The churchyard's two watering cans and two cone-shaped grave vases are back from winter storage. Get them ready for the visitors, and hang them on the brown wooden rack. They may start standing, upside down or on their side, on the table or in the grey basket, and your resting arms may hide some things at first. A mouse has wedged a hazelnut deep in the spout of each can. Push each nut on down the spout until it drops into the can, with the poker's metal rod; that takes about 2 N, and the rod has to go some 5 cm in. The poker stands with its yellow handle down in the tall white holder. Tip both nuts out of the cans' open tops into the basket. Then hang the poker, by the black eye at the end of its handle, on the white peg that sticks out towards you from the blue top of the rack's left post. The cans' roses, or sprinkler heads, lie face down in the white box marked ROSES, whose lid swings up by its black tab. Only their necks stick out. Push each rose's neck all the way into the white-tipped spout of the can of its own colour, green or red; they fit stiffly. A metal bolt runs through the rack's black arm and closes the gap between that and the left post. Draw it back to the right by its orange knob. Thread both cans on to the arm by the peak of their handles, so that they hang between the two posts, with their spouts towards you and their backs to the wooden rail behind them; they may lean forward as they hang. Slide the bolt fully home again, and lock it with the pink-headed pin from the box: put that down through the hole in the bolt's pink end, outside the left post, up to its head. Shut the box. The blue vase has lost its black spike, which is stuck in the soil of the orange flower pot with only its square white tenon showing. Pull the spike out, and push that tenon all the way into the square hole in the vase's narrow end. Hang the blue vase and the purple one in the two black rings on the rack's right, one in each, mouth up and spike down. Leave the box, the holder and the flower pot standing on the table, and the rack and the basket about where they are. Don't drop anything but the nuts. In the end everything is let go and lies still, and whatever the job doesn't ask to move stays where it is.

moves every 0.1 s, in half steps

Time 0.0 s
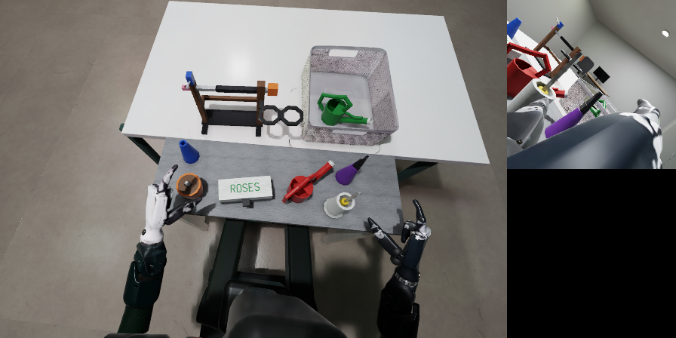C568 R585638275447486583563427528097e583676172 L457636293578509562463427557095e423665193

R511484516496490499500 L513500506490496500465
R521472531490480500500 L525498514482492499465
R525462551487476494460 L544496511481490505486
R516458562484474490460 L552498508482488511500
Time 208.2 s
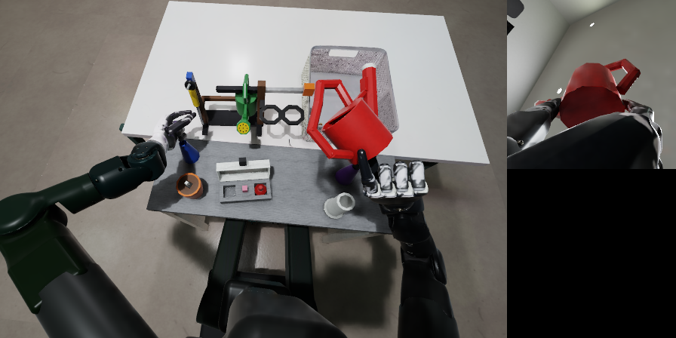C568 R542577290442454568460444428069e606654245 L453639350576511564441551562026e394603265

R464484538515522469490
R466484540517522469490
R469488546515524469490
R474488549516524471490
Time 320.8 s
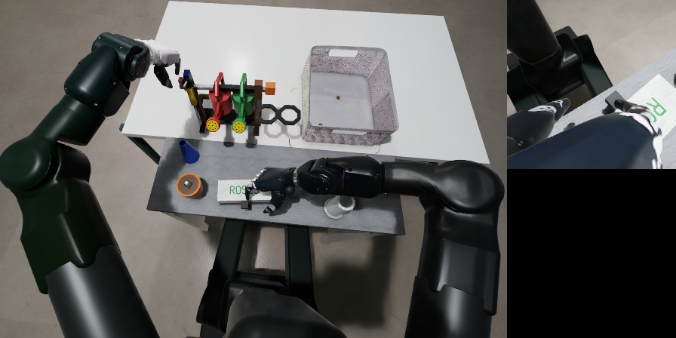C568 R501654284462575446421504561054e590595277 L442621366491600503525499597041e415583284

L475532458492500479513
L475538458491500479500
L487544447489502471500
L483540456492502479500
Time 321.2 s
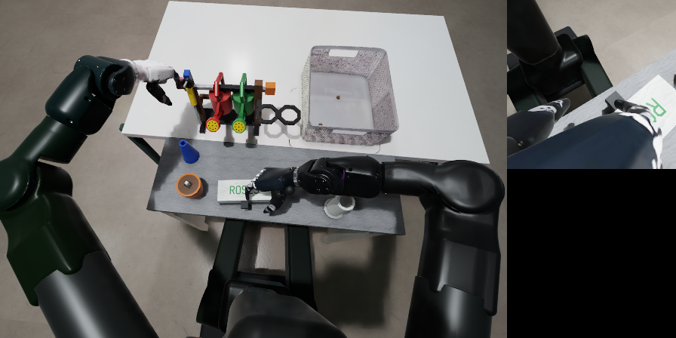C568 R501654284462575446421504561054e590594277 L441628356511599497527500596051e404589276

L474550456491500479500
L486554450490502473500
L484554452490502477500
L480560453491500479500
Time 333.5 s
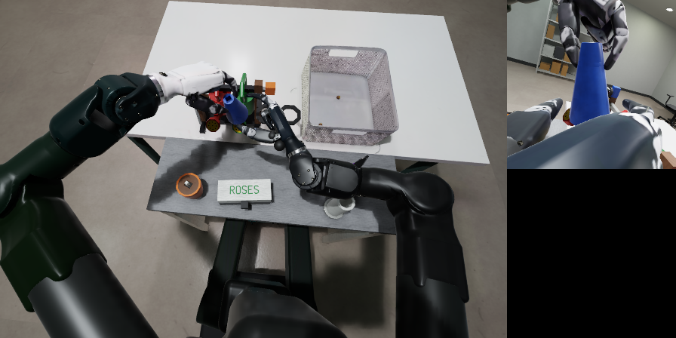C568 R494614333405496531531467589071e584612278 L485605332551586498555470578032e402588275

hold
hold
R492510503498500498500
R487512504496500499500
R482514503
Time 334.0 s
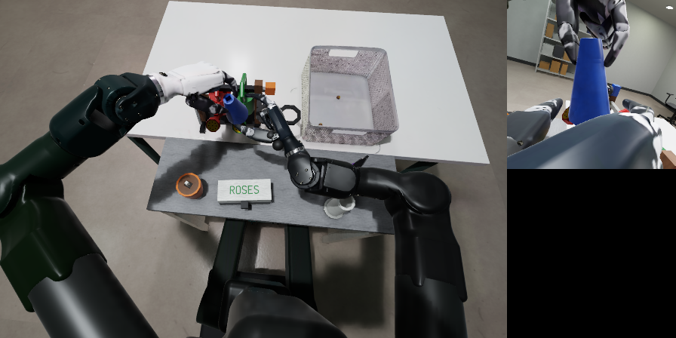C568 R493615334405497532531468589071e583612279 L485605332551586498555470578032e402588275

R486512500496498499500
R486508502
R485504505
R483500505
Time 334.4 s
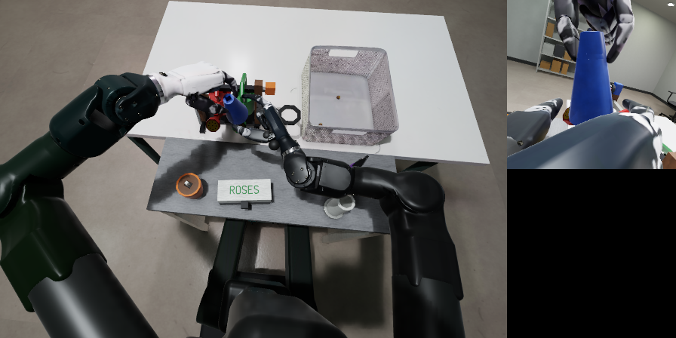C568 R491617335405498532531469590071e581613279 L485605332551586498555470578032e402588275

R482500503
R488498502500500500460
R494500501500500500460
R498500500500500500460
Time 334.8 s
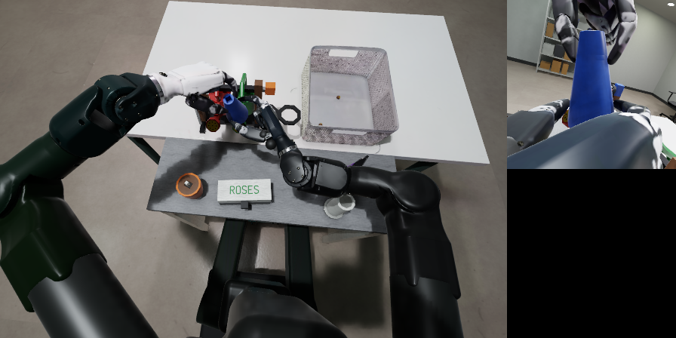C568 R489617335405498532531469590052e579613279 L485605332551586497555470578033e402588275

R498500498500498500460
R498500498500498500460
R498500500500500500460
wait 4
L500500500500500500531
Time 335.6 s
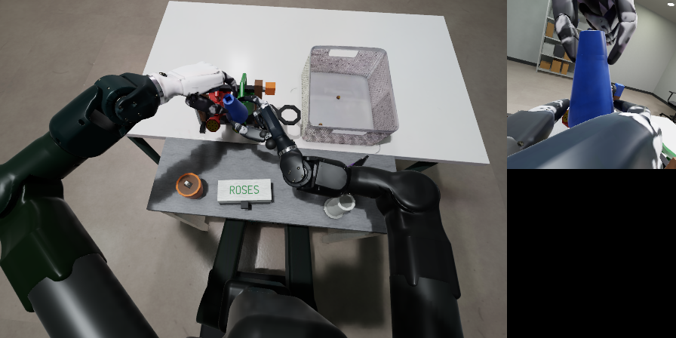C568 R489617335405498532531469590052e579613279 L485605332551586497555470578033e402588275

L500500500500500500531
L500500500500500500520
L500500500500502500505
hold
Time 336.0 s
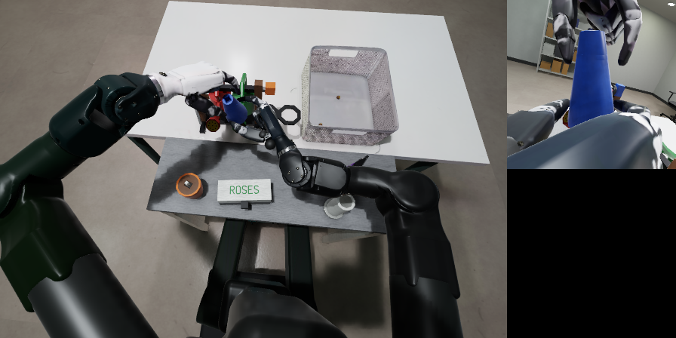C568 R489617335405498532531469590052e579613280 L485605332551586497555469577050e402588275

hold
hold
L490486500
L482472501
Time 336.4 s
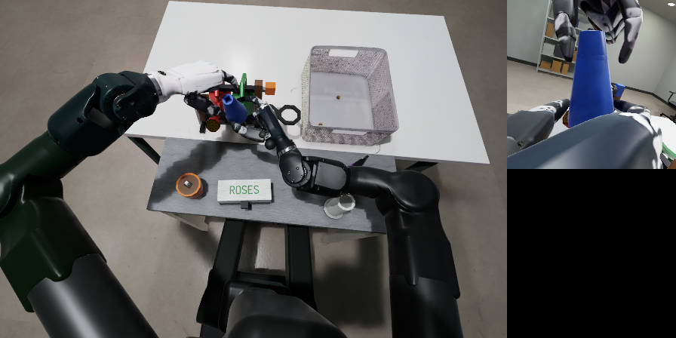C568 R489617335405498532531469590052e579613280 L485603332551586497556470577050e402587274

L474456502
L468448503
R507488503510500496490 L478464502
R515480506521500491490 L490482502
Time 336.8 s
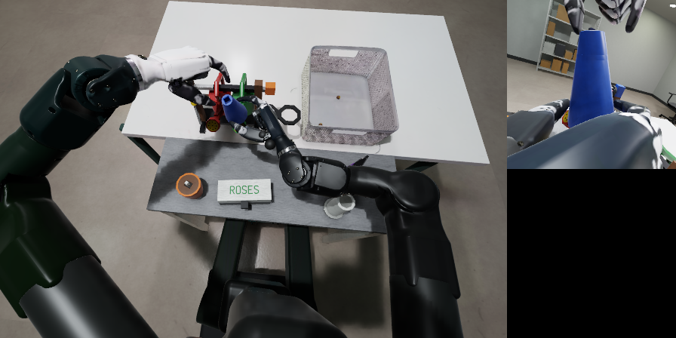C568 R489616335405499531530465589052e579613280 L480596333551586498555469577050e401583273

R520468509530500487490
R524464512536500486490
R519462507536498486490 L499502496
R512464500536494486490 L500502498
